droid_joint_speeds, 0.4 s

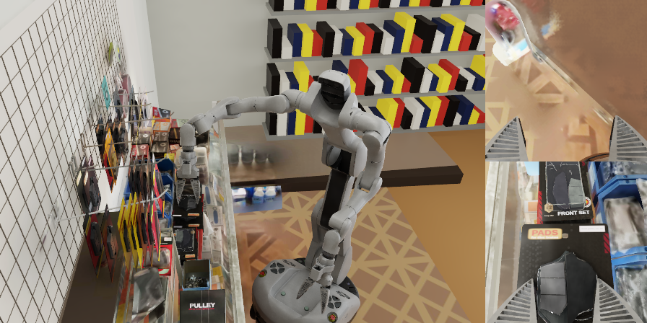R joints -31 -73 -13 -103 19 -63 62, 543 -405 152, 32 24 -92, 65 -76 3, 78. L joints 69 -1 -1 -102 1 54 1, 437 241 -181, 49 3 -87, 3 -100 -2, 119. Base. Camera 1580 790 1446, -63 -53 -56, -64 77 0

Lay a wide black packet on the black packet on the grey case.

[0.19, 0.08, -0.38, 0.30, -0.15, 0.18, 0.08, 0.41, 0.00, 0.00, 0.00, 0.00, 0.00, 0.00, 0.00, 0.01, 0.000, 0.000, 0.000]
